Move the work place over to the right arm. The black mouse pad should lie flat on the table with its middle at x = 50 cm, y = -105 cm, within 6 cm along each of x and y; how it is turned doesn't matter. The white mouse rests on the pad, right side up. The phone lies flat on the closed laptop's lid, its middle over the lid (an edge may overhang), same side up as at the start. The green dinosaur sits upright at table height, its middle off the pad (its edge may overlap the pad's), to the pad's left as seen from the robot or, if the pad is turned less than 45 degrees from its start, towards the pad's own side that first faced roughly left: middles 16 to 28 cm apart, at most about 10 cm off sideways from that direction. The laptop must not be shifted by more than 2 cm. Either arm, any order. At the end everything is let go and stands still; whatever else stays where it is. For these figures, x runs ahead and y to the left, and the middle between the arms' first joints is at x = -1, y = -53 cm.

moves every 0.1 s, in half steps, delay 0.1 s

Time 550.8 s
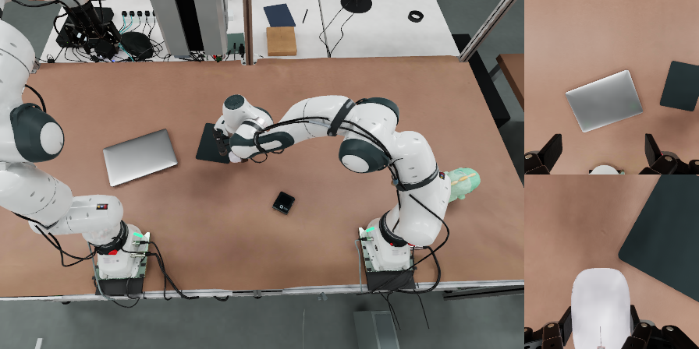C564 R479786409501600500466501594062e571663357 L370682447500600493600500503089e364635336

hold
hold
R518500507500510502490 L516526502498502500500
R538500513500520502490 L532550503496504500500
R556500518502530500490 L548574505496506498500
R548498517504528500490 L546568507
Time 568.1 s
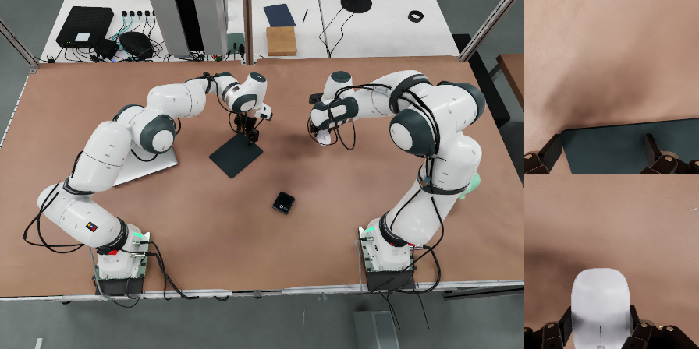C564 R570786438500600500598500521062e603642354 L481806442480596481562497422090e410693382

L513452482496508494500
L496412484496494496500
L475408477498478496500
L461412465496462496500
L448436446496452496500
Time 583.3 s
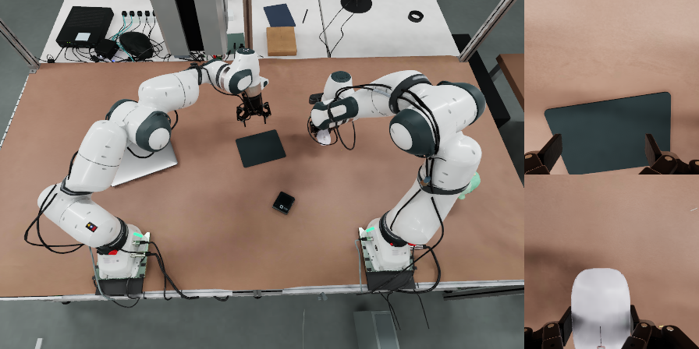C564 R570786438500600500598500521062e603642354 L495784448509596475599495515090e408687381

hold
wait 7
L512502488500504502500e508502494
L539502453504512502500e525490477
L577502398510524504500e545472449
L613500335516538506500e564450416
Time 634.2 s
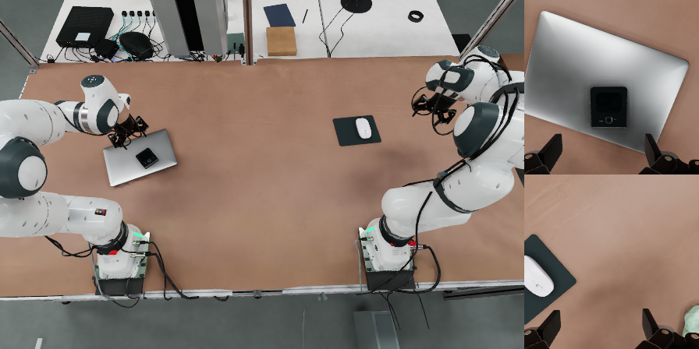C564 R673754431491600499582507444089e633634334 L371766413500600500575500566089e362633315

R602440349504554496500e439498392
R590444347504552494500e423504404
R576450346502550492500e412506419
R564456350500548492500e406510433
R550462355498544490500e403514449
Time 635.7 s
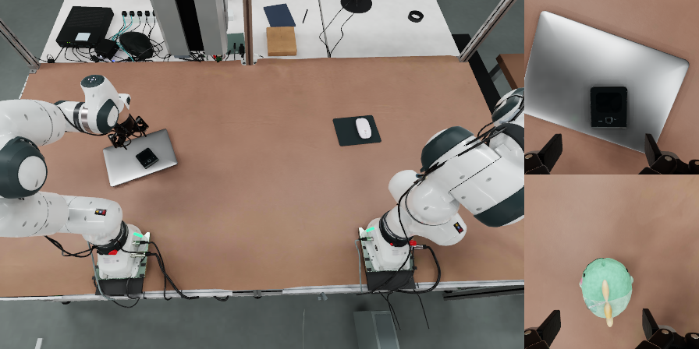C564 R706737373498600500528500404089e608636314 L371766413500600500575500566089e362633315

R488500494
R490498494
R494498496
hold
hold
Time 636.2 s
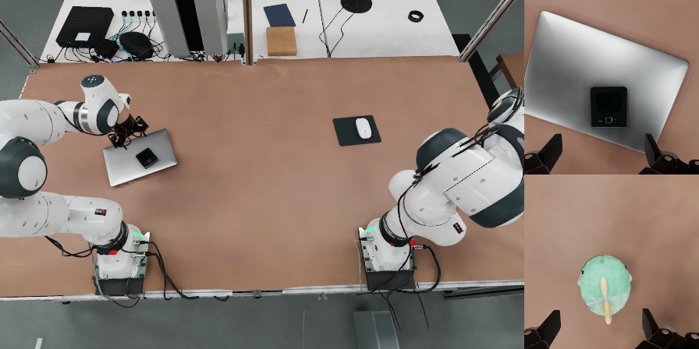C564 R705737372500600499528499404089e606637314 L371766413500600500575500566089e362633315

R504502502
R506502504
R504504504
R504502504
R504502504
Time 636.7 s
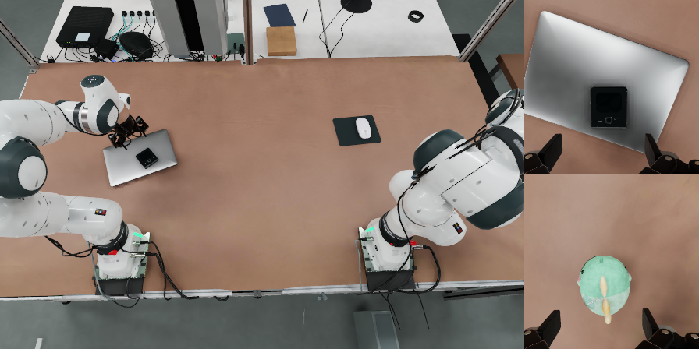C564 R705737372501600500528499404089e605637313 L371766413500600500575500566089e362633315

R502502504
R502502502
R502502502
R492532502500496502500
R484560502500492502500
R476584499500488502500
R472596501500486502500
R474600501502486502500
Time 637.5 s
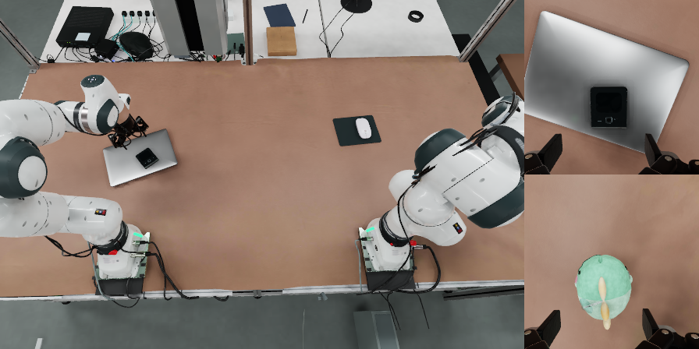C564 R703744372501600500529499404089e606637314 L371766413500600500575500566089e362633315

R478588503502486502500
R484580504502490502500
R488566506502492502500
R492556508500492502500
R494538508500494502500
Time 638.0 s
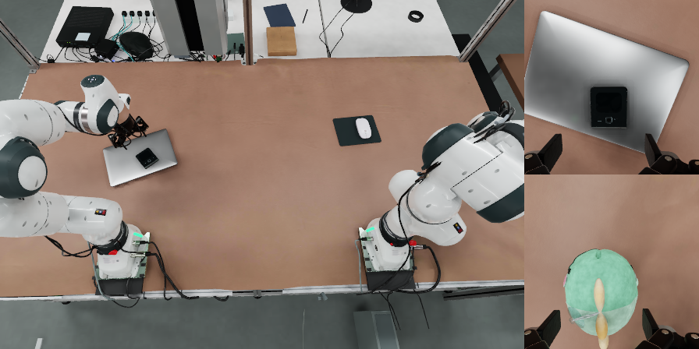C564 R701759371501600500532499405089e610636316 L371766413500600500575500566089e362633315

R496532508500494502500
R498528508502494502500
R496526508502494502500
R496526508502494502500
R496520508
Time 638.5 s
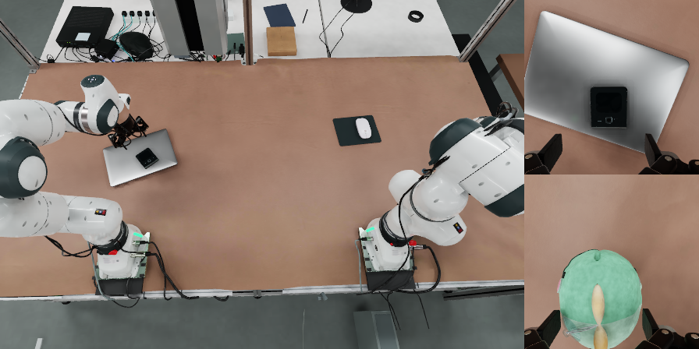C564 R701765371501600500533499406089e614635318 L371766413500600500575500566089e362633315

R496520508
R494520508
R494522506
R494520506
R492516504
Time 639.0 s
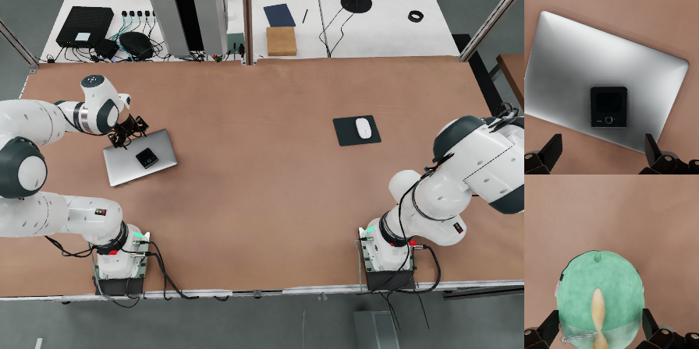C564 R701768371501600500533500406089e616634320 L371766413500600500575500566089e362633315

R492514504
R492510504
R492510504
R492508504
R492508504
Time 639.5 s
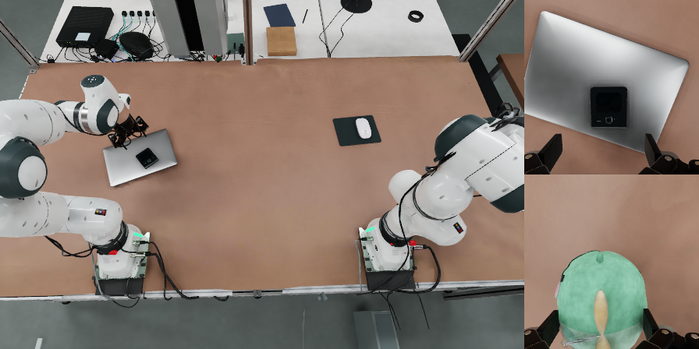C564 R701768371501600500534499406089e617634320 L371766413500600500575500566089e362633315

R494506504
R496506502
R496504502
hold
hold
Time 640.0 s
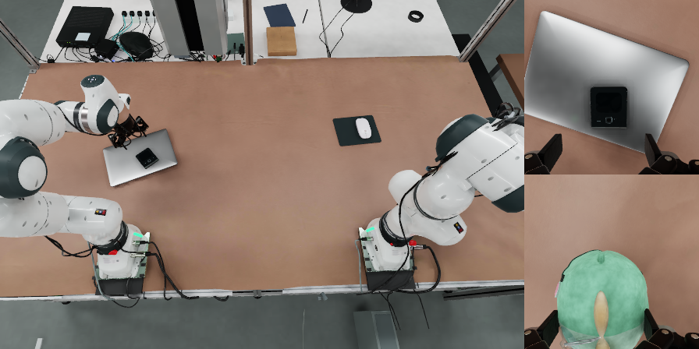C564 R700769372500600500536500407089e618634320 L371766413500600500575500566089e362633315

hold
hold
hold
hold
hold
R502498500500500500460
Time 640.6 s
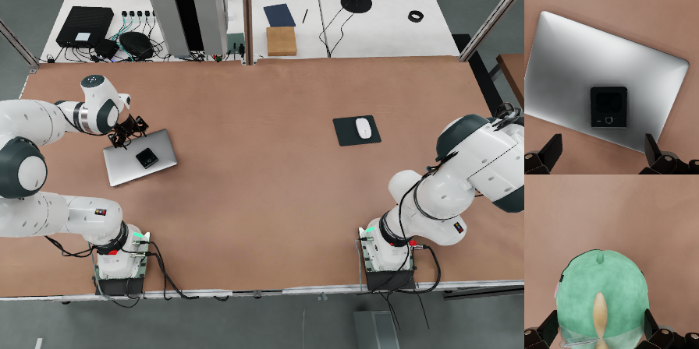C564 R700770372500600500535500406089e618634320 L371766413500600500575500566089e362633315

R502498500500500500460
R500498500500500500460
R498500500498500500460
R498500500498500500460
R498500500498500500460
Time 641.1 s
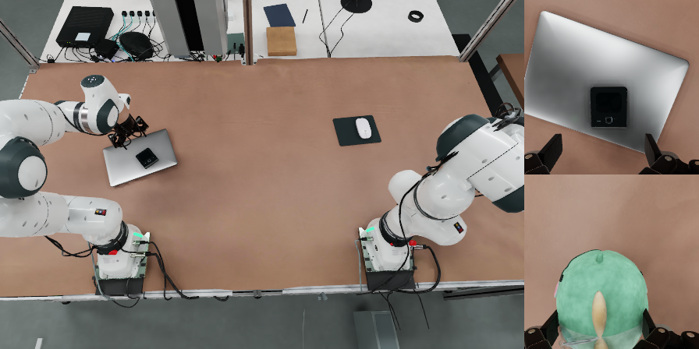C564 R700769372500600501535501406085e618634320 L371766413500600500575500566089e362633315

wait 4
R498484498
R498468498
R496438502
R494410504
R477404521
R461408539502502494490
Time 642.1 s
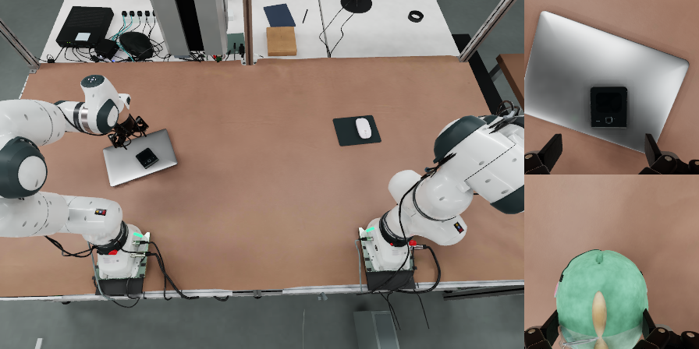C564 R699765372497600499537500407085e616634319 L371766413500600500575500566089e362633315

R449424547504504494490
R436444554504506494490
R432460556504506496490
R430472558504506496490
R449480539502506496490
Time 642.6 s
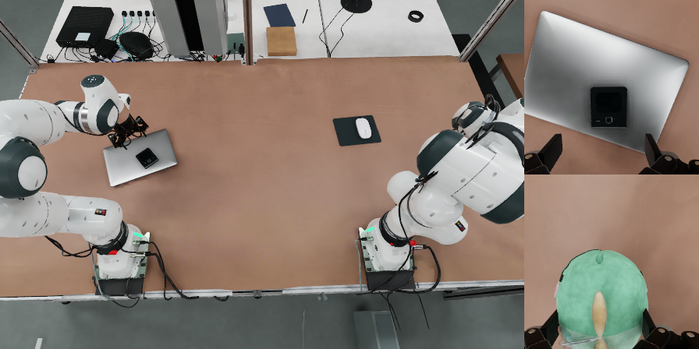C564 R688757382498600499538500407085e608636314 L371766413500600500575500566089e362633315

R449480539502506496490
R445480540504508496490
R437478550504508496490
R451476539504506496490
R449476541504506496490
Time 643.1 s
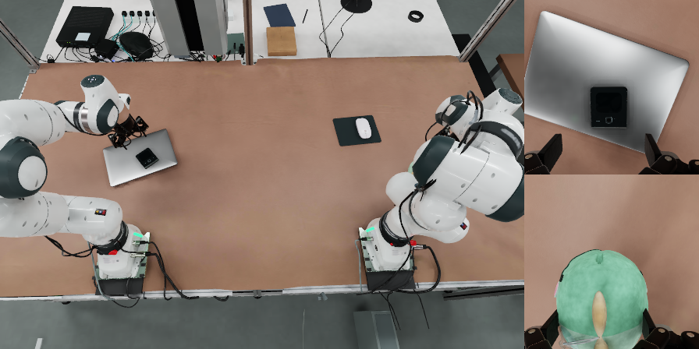C564 R675758393498600498538499407085e607637313 L371766413500600500575500566089e362633315

R447474544504506496490
R438474554504506496490
R453474543504506496490
R451472547504506496490
R449472551504508496490
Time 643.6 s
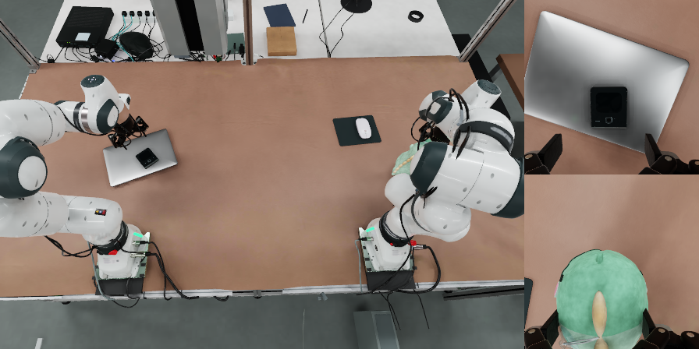C564 R665758400498600498538499408085e606637313 L371766413500600500575500566089e362633315

R440472560504508496490
R455474549504506496490
R449476549504506498490
R443478548504506500490
R430480554504506500490
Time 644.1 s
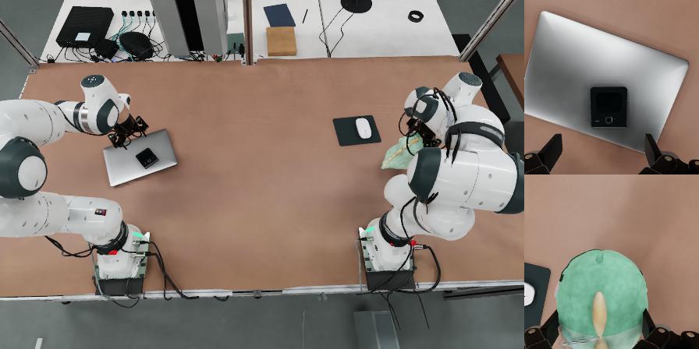C564 R654757407500600499538499407085e605637312 L371766413500600500575500566089e362633315

R447480544502506500490
R443482546502506500490
R439482548502506502490
R426482552502506502490
R443482544502506502490
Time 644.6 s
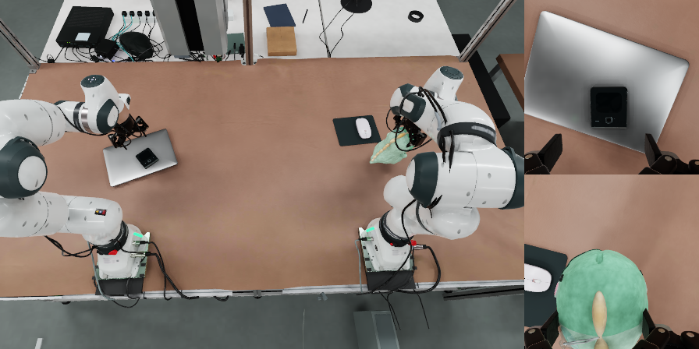C564 R642756413501600499538499407085e605638312 L371766413500600500575500566089e362633315

R439484546502506502490
R435484548502508502490
R424482554502508502490
R441482546502506502490
R439482548502506502490
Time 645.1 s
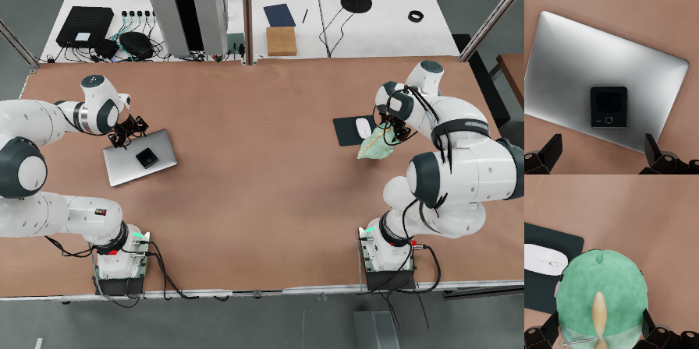C564 R627756420501600499538499407085e605637315 L371766413500600500575500566089e362633315

R435484550502506502490
R424484556502506502490
R441484548502506502490
R438484552504506502490
R436484554504506502490
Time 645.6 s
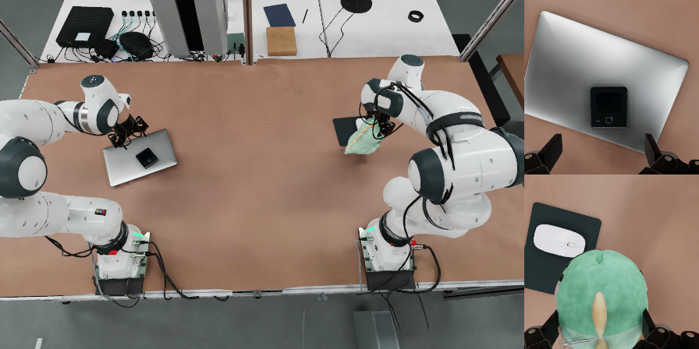C564 R614756426500600499538498408085e606636320 L371766413500600500575500566089e362633315

R426484560504506502490
R444484552504506500490
R442484554504506500490
R442484556504506498490
R436484562502506496490
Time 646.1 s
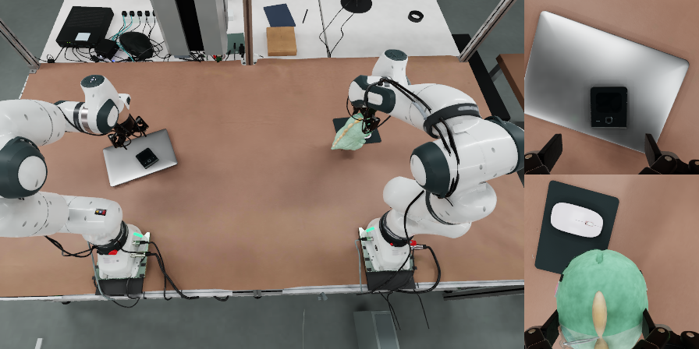C564 R602756431498600499537499407085e608636324 L371766413500600500575500566089e362633315

R454486555502504496490
R452486561502504496490
R452486565504504498490
R442486570504506496490
R456486561504506498490
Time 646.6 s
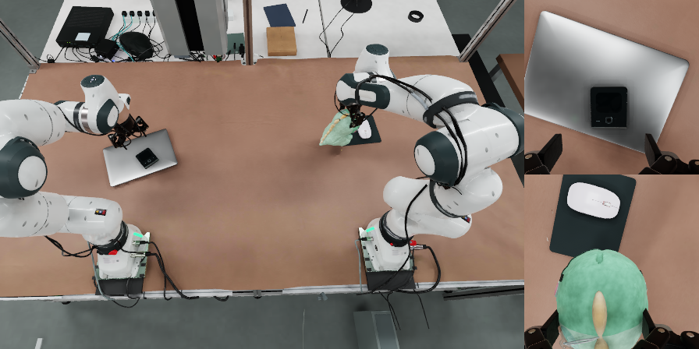C564 R588756436499600498537499407085e611635332 L371766413500600500575500566089e362633315

R452486563504504498490
R450486565
R440486570504504498490
R452486561504506500490
R448496561502506500490
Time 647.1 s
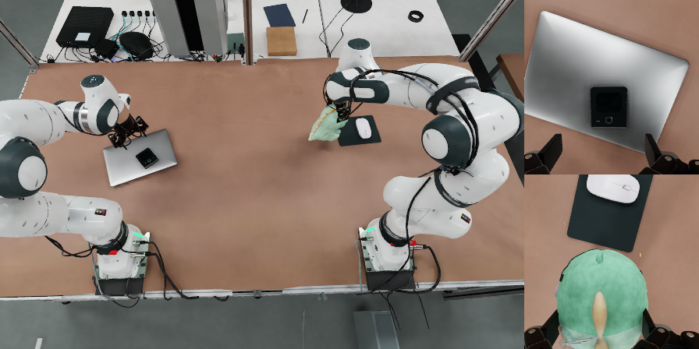C564 R574756443500600499537500407085e618637345 L371766413500600500575500566089e362633315

R448506561
R446512558
R457526549
R479534541
R499536538
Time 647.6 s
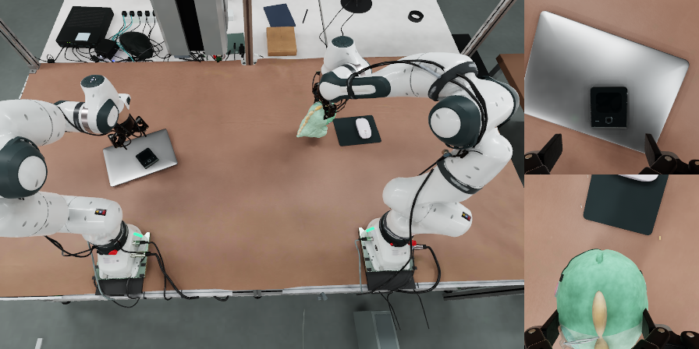C564 R564759448499600499537500407085e624640358 L371766413500600500575500566089e362633315

R511524536502504496490
R513516534506504496490
R513512534508504496490
R515508532508506496490
R515510530508506494490
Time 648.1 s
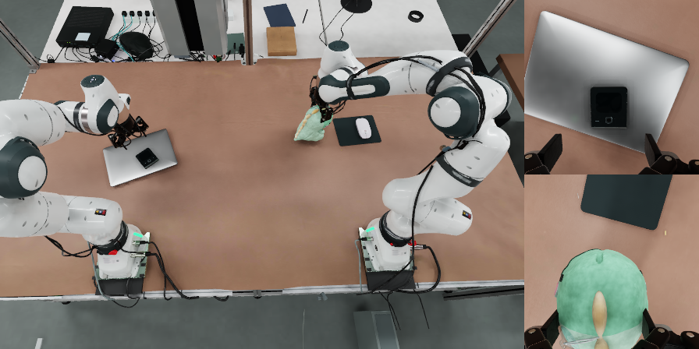C564 R563766449498600496537497407085e627644365 L371766413500600500575500566089e362633315

R517506531508504494490
R515506530508504494490
R515508530508504496490
R517510531508504496490
R517506531508504496490
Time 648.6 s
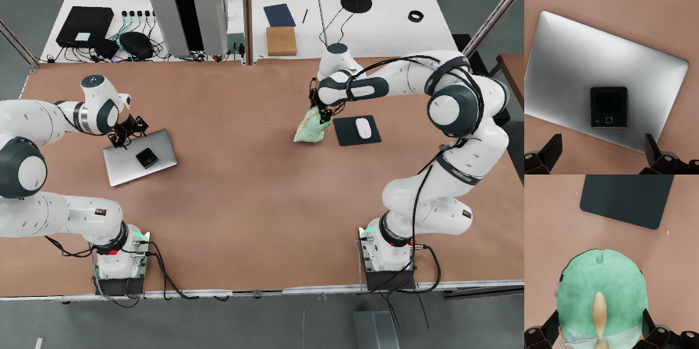C564 R563769449498600496537497407085e627645367 L371766413500600500575500566089e362633315

R517502531508504496490
R517502529508504496490
R517500529508506496490
R517500529508504496490
R517500529508504496490
R515500528508504496490
R511500524506504498490
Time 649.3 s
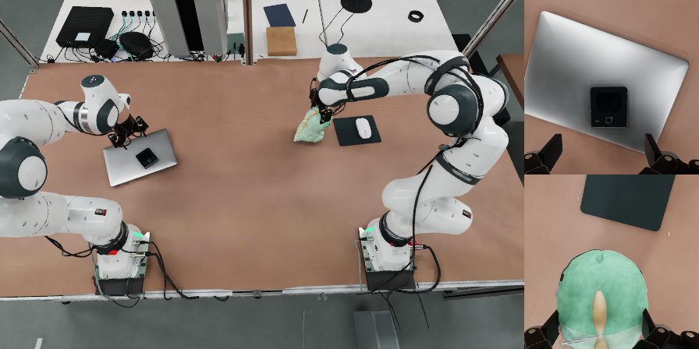C564 R563769450499600497536498407085e627645367 L371766413500600500575500566089e362633315

R507500518
R504500514
R502500510
R502500508
R500502506
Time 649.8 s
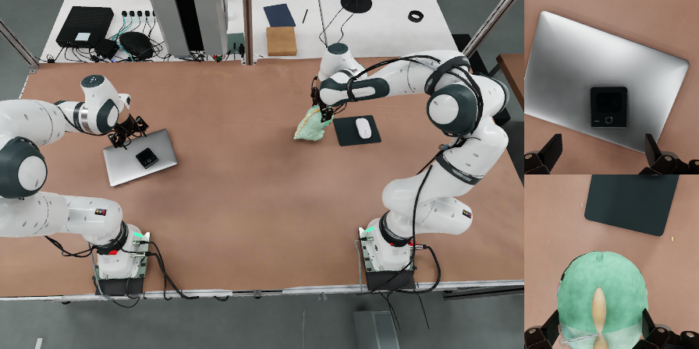C564 R565769452500600499535500406085e627645368 L371766413500600500575500566089e362633315

hold
hold
hold
hold
hold
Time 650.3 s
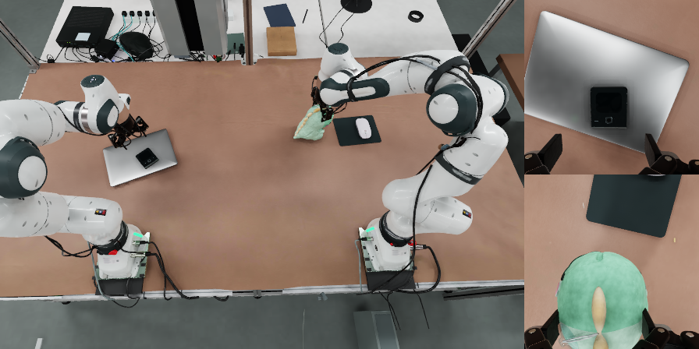C564 R565769453500600500535500406085e628645368 L371766413500600500575500566089e362633315

hold
R496498498500500500514
R496498498500500500505
R498498498500500500505
hold
R502498496
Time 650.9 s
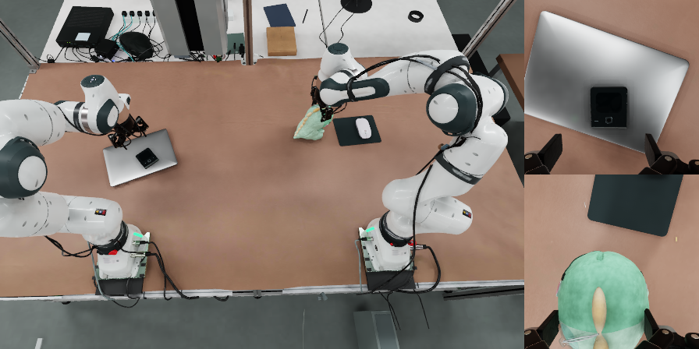C564 R564769453499600500535501406090e627645368 L371766413500600500575500566089e362633315

R502498494
R502498494
R502498494
R502498494
R502498494
R502498494
R502482496
R504466496
R504438496
R502410494
R504378494
R508358492
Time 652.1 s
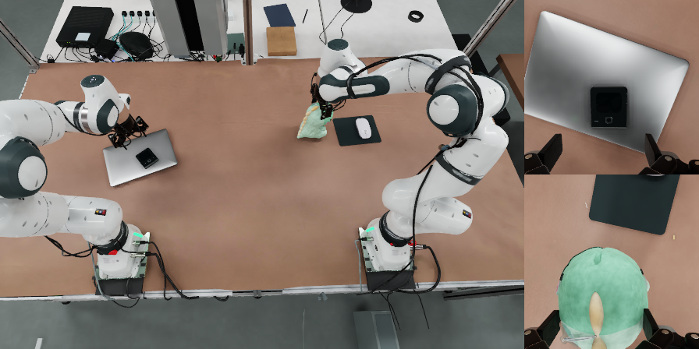C564 R563764454499600500533500406089e627644366 L371766413500600500575500566089e362633315

R510346490
R512342488
R510342486
R508344486500494500500
R506388488500494502500
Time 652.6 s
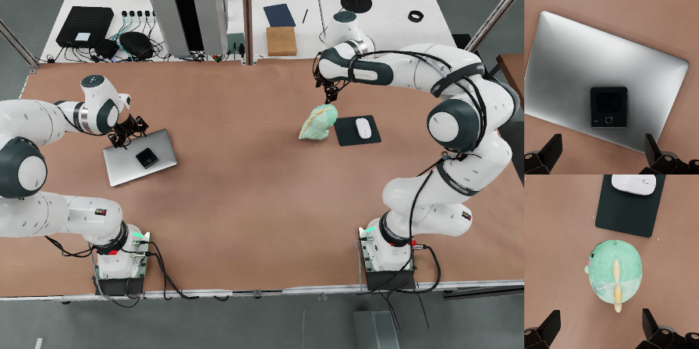C564 R564735454501600500533500405089e621638353 L371766413500600500575500566089e362633315

R504432490500494502500
R502472490498494504500
R500492490496494504500
R500494490496494506500
R500494490496494506500
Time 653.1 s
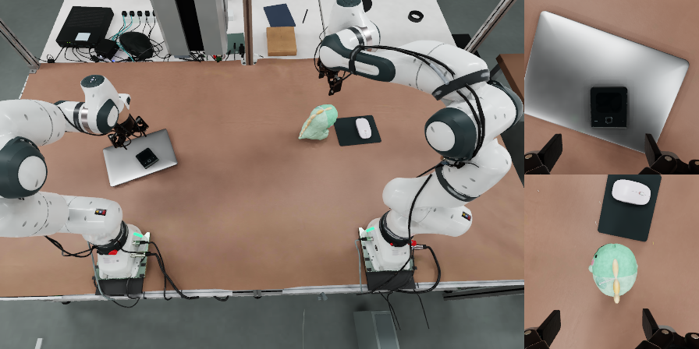C564 R565727454502600502533501406089e619637348 L371766413500600500575500566089e362633315

R500494492498496504500
R502494494
R502494494
R500494496
R502496496
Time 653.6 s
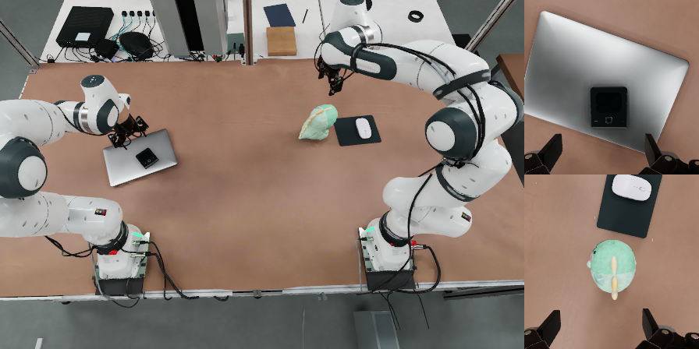C564 R564727453499600500535500406089e619637348 L371766413500600500575500566089e362633315

R502498498
hold
R504504500
R502506500
R502504502
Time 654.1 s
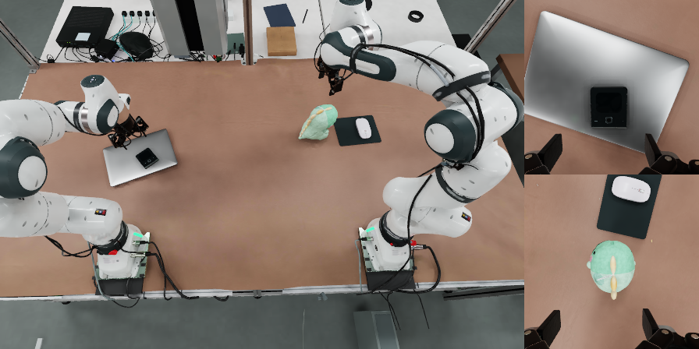C564 R565726452500600500535500406089e618637347 L371766413500600500575500566089e362633315

hold
hold
hold
hold
hold
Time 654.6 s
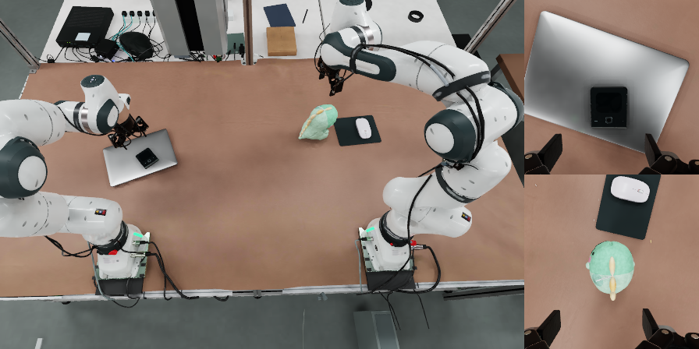C564 R565727452500600500535500406089e619637347 L371766413500600500575500566089e362633315

hold
hold
hold
hold
hold
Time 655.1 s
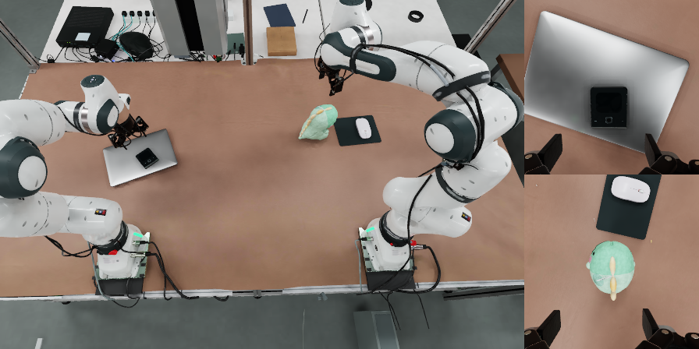C564 R565726452500600500535500406089e619637347 L371766413500600500575500566089e362633315

hold
hold
hold
hold
hold
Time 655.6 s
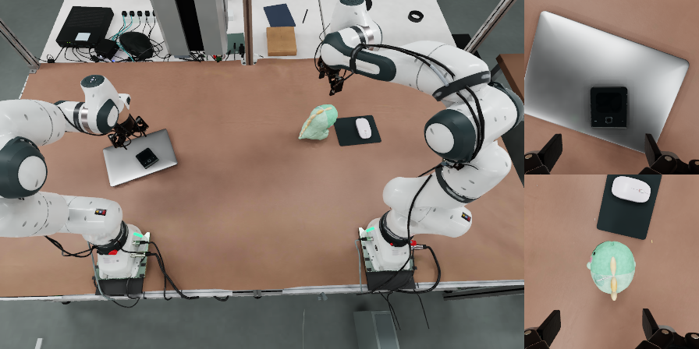C564 R565726453500600501535500406089e619637347 L371766413500600500575500566089e362633315

done
